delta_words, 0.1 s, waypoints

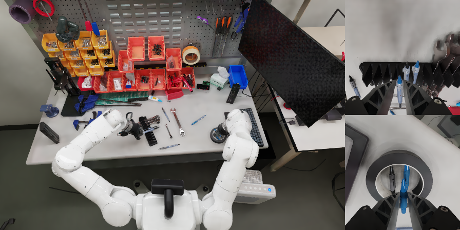R 299 1166 599, -15 97 22, -83 0 -56, 11. L -192 1153 592, 43 88 20, -41 -1 91, 10. Camera 1216, 0 85 53, 100 0 0

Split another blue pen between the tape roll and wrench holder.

R right 5 down 3 tipaway 0 close 11 L left 3 down 2 near 3 tipaway 0 close 10
